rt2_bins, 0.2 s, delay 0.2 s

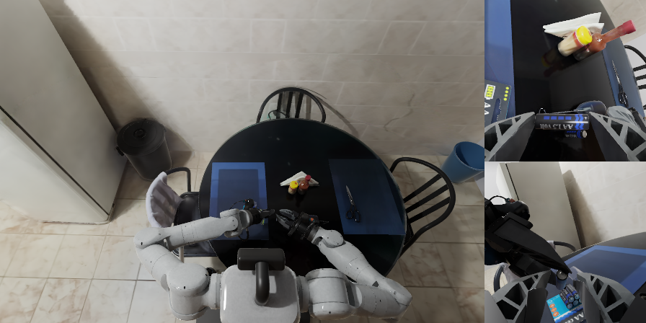R 382 -118 133, 53 84 -2, 81 -52 -28, 28. L 399 -69 117, 46 -65 -60, -14 -72 68, 50. Camera -139 45 1331, 56 1 -83, 2 -100 0

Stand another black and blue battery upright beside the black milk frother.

0 137 142 127 128 129 127 161 128 126 130 126 128 129 108
